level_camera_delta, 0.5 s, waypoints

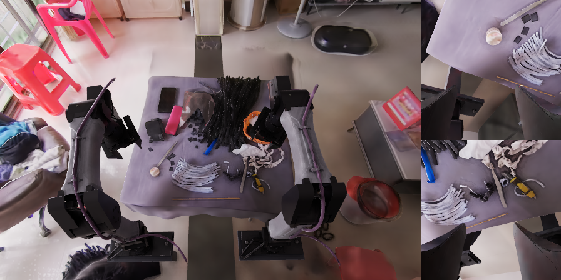R 168 672 388, -4 97 23, 85 15 -51, 57. L -286 677 360, 1 97 22, 86 -12 49, 69. Camera 886, -1 86 51, 100 1 0

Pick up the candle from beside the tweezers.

R417583522473567528499 L520596503470438477499
